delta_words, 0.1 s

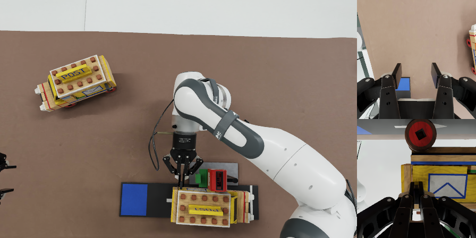R 26 761 -88, -6 25 -96, 100 0 -7, 9. L -400 587 -57, 0 100 0, 2 0 100, 52. Camera 878, 2 99 15, 100 -2 0

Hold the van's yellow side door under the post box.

R right 19 down 2 away 6 cw 5 close 8 L right 0 tipaway 0 close 1
